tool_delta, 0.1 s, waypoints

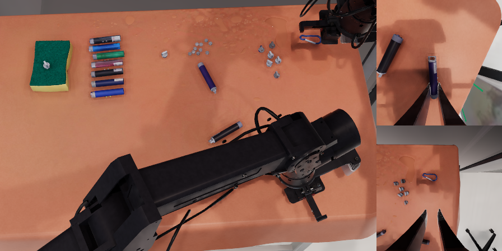R 268 751 513, -1 97 24, 100 0 5, 17. L 187 836 274, 20 97 10, 36 2 -93, 12. Camera 850, 0 91 42, 100 0 0

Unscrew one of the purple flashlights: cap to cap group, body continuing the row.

R500500500500500500499 L493484479500500501488
